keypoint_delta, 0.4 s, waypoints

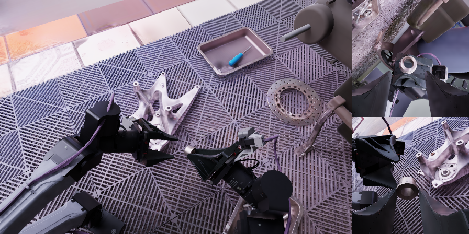R 52 539 196, -69 1 72, 61 56 57, 32. L -14 543 216, 88 43 19, 19 -70 69, 48. Camera 804, 0 87 49, 100 0 0

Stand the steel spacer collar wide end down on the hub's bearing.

R494496497509514507469478473 L503500499503502486502495492
